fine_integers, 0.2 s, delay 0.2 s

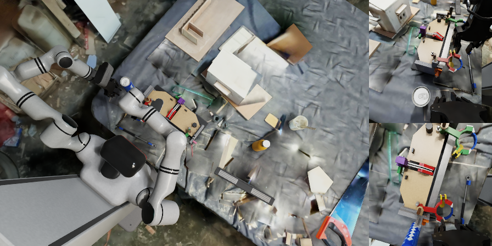R 240 132 176, -2 15 -99, -95 -31 -3, 31. L 254 277 166, 15 -40 -91, -95 -31 -2, 21. Camera 179 -200 1321, 14 11 -98, 63 -78 0
23976,13180,17636,-24520,17739,1599,3081,25427,27746,16610,23067,-16775,5275,2078

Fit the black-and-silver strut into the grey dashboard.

23987,13180,17652,-24512,17721,1607,3129,20813,25792,12759,22012,-16359,6158,2208
